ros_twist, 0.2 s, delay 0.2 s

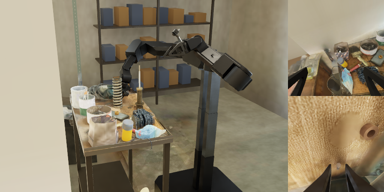R 460 -278 16, 20 -25 -95, 98 5 19, 25. L 349 303 436, 93 0 -37, -12 -95 -30, 99. Camera 975 1695 767, -31 -89 -34, -94 33 0

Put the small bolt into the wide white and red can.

right_twist: {linear: {x: -0.005, y: -0.002, z: 0.004}, angular: {x: -0.02, y: 0.00, z: -0.01}}
right_gripper: {position: 0.000}
left_twist: {linear: {x: 0.000, y: 0.000, z: 0.000}, angular: {x: 0.00, y: 0.00, z: 0.00}}
left_gripper: {position: 0.099}
